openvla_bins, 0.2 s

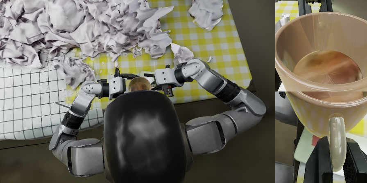R 56 -15 657, -72 30 62, -20 -95 22, 10. L 9 -5 640, 97 -1 26, 6 98 -21, 82. Camera 755, 0 -20 -98

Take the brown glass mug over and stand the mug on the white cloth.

128 128 128 128 128 128 0 129 128 128 128 127 127 132
